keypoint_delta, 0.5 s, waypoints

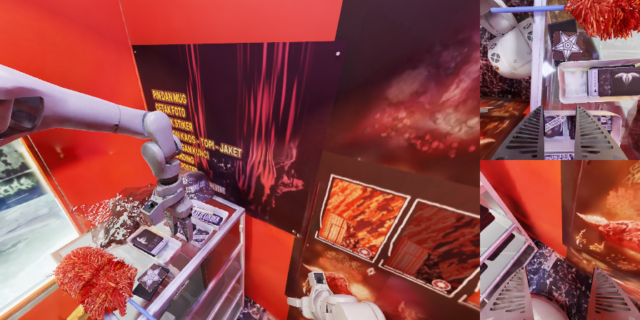R 250 857 381, -1 88 48, 100 2 -1, 119. L -205 565 455, 1 100 1, -88 0 48, 57. Base. Camera 644, 0 50 87, 100 0 0

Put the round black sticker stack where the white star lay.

R500500500505500500496500500 L546510551494500500503500498 B500500500
